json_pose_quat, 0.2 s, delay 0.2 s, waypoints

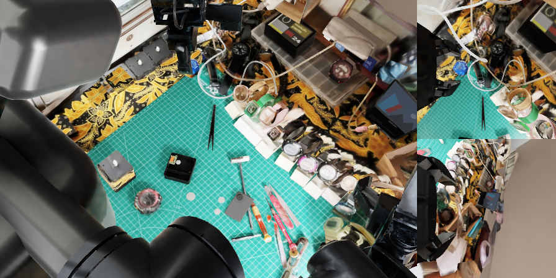R 462 -330 153, 79 22 -57, 26 -97 -2, 107. L 480 198 47, 5 -8 -100, -82 -57 0, 62. Camera -15 -304 1011, 34 31 -89, 67 -75 0
{"right": {"position": [0.462, -0.330, 0.153], "rotation": [0.067, -0.879, -0.112, -0.459], "gripper": 0.107}, "left": {"position": [0.480, 0.198, 0.047], "rotation": [0.022, 0.884, -0.465, 0.038], "gripper": 0.062}}

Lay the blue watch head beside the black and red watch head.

{"left": {"position": [0.483, 0.201, 0.045], "rotation": [0.018, 0.885, -0.465, 0.035], "gripper": 0.061}}
